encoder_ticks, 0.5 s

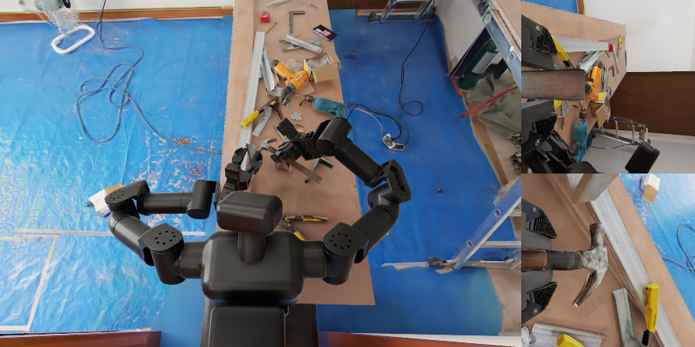R joints -70 -47 53 -110 -88 74 -10, 493 -79 111, 37 49 -79, 80 -60 0, 23. L joints -62 54 -84 -147 71 7 73, 436 24 210, 94 -31 -17, -31 -95 0, 36. Camera -161 -41 1182, 46 2 -89, 1 -100 -2
1251,1511,2647,792,1043,2893,1935,23,1338,2658,1097,374,2859,2133,2881,36

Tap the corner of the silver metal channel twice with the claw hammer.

1167,1470,2787,755,1306,2790,2306,0,1338,2658,1097,374,2859,2133,2881,0
